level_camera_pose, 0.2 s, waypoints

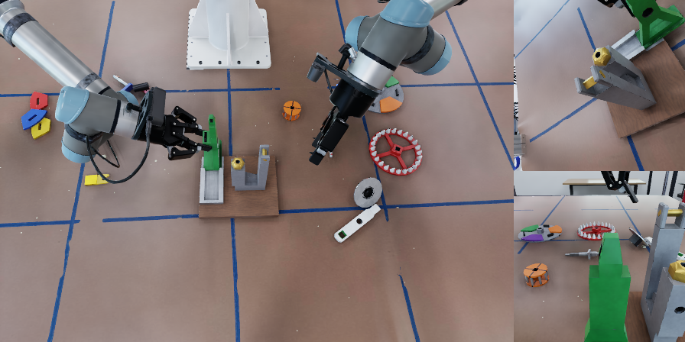R -95 708 418, 86 50 4, 4 2 -100, 38. L 146 604 328, -41 76 -50, 25 62 74, 88. Camera 804, 4 90 43, 100 -4 0
R476677354586550504504502400038 L537651332459576450525562574088

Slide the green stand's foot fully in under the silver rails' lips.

R476677353587550503503501400000 L537651332458576450525563574087
